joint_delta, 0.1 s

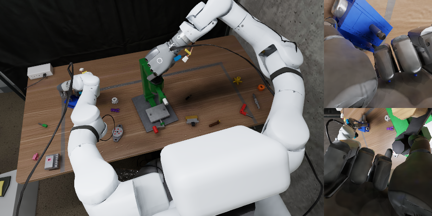R joints 31 -43 -61 -95 -53 78 7, 487 -11 356, 56 10 -82, 19 -98 1, 38, tips -65 -138 233, -61 -187 234, -30 -144 134, -9 -147 131, 10 -154 122. L joints -12 18 84 -27 19 42 -33, 698 421 39, -27 17 -95, 56 83 -1, 75, tips -70 126 225, -73 220 225, -30 153 127, -9 155 124, 10 161 115. Camera -82 119 993, 52 -14 -84, -27 -96 0

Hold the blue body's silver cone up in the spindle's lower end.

R500500500500500500500502t500500500i500500500 L499506498487503506498457t500500500i500500500
